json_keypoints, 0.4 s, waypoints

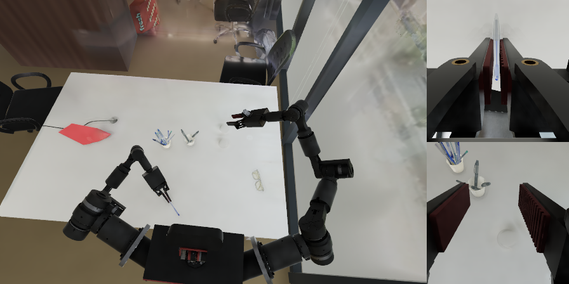R 609 -88 362, 31 68 -67, 91 -43 -1, 47. L 228 234 22, -50 -47 -73, 69 -72 -1, 5. Camera -91 -42 1367, 48 3 -88, 10 -99 2
{"right": {"points": [572.2, -169.5, 442.2, 578.9, -74.1, 362.4, 639.7, -102.7, 361.6]}, "left": {"points": [288.4, 290.1, 109.7, 237.2, 224.6, 22.2, 219.6, 243.0, 22.5]}}

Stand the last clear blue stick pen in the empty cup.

{"right": {"points": [574.3, -170.4, 444.2, 580.0, -74.8, 364.1, 642.6, -104.2, 363.2]}, "left": {"points": [262.7, 257.5, 298.5, 235.0, 222.3, 186.7, 223.4, 238.9, 186.1]}}
